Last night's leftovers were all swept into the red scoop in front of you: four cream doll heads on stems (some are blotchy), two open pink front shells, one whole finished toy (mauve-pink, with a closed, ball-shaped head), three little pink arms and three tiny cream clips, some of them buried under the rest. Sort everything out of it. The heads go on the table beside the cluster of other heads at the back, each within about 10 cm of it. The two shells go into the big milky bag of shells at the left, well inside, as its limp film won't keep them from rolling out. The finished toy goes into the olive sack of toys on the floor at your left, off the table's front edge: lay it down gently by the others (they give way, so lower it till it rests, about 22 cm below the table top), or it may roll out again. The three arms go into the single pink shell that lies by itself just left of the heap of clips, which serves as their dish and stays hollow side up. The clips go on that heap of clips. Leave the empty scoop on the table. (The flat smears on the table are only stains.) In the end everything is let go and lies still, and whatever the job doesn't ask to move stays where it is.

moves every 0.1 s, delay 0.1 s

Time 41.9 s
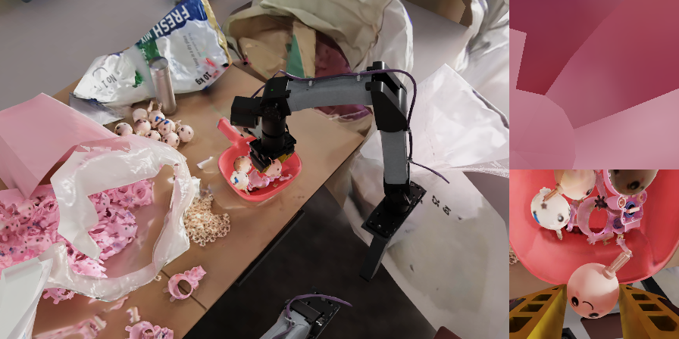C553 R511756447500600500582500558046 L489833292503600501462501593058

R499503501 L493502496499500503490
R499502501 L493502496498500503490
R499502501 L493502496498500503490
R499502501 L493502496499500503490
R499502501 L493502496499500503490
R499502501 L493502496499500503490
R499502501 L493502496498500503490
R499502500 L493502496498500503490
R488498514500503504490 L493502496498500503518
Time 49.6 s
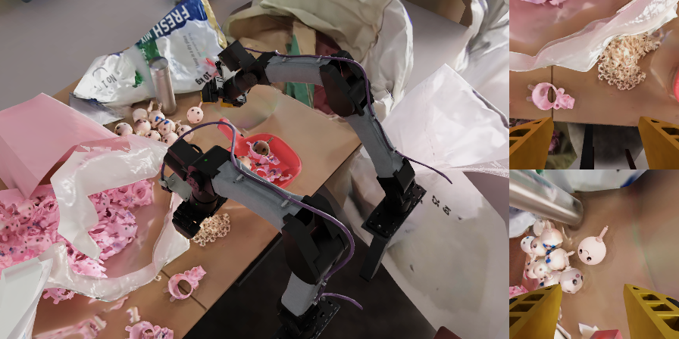C553 R470760511439576521577552536057 L469744402480597514557500582074

R577478478511471486500 L538520559494499494491
R576478475510469486500 L539522559493498494495
R577477473509468487500 L538521559493497494493
R578478472509467487500 L538521558493496494495
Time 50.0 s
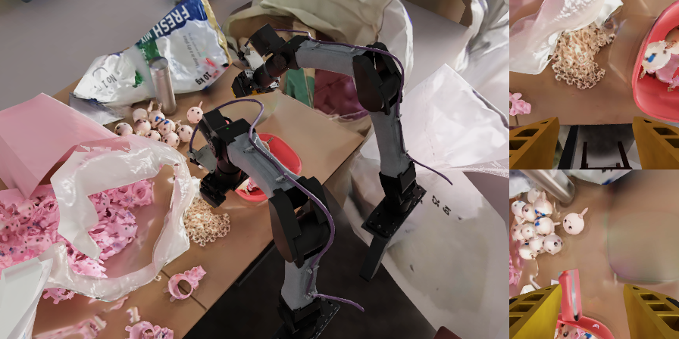C553 R493750508444581517571537560057 L483748423486598513563499577063

R579480469508467487500 L539522557493496495493
R579481467507466486500 L541523556492497494495
R578482465506466486500 L543523555491498494493
R579483464505466486500 L544525554491499493495
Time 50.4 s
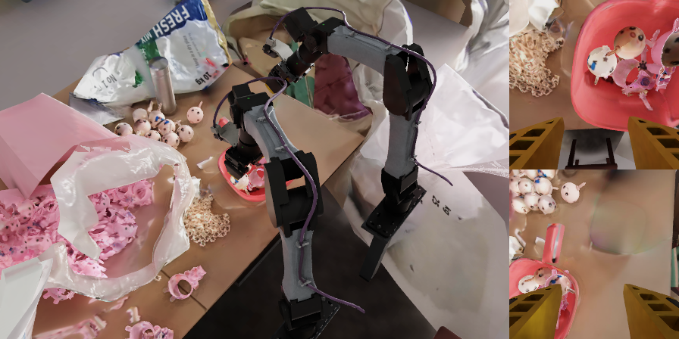C553 R517739505449585512554520582057 L495751444491599511565498576054

R573484464503467487500 L542525547490499493494
R567484465502469489500 L540526540489499493500
R550487469501474492500 L532524526489498494500
R537488473500479495500 L526523513489498494500
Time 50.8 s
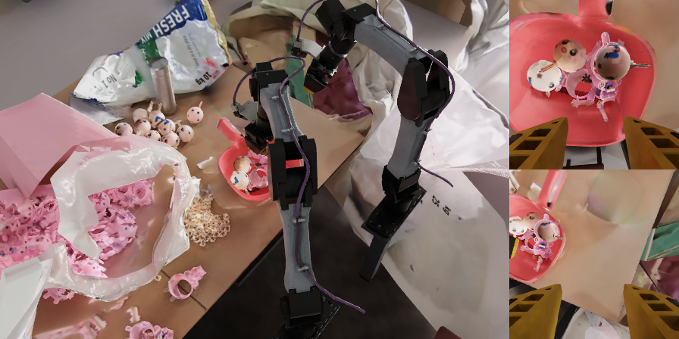C553 R539733500458590507531508595057 L507754465495599510567496574048

R521492477498485497500 L517521498489498495500
R511495482497491499500 L510519492490498496500
R505497486496495500500 L507519490491498497500
R503498488496498501500 L507519493492498498500
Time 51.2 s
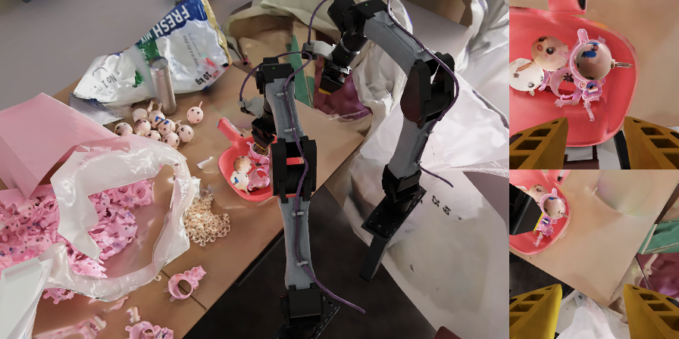C553 R545730497461592503517504598057 L511755468497600507567497574048

R503498489496499501500 L506518495493499498500
R502498490496500501500 L506518495494499498500
R502498491497500501500 L506517496494499498500
R502498494 L505512497496499499500
